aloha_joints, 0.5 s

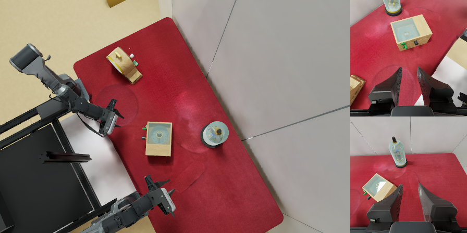R joints 2 35 -32 1 41 -2, 213 -303 258, 75 4 -66, 3 -100 -3, 36. L joints -72 73 -25 59 19 -77, 142 57 143, 42 -45 -79, -74 -67 -1, 37. Camera 283 -223 1397, 8 14 -99, 88 -48 0
[-1.254, 1.276, -0.434, 1.022, 0.340, -1.352, 0.37, 0.033, 0.617, -0.552, 0.015, 0.721, -0.032, 0.36]

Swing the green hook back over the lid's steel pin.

done
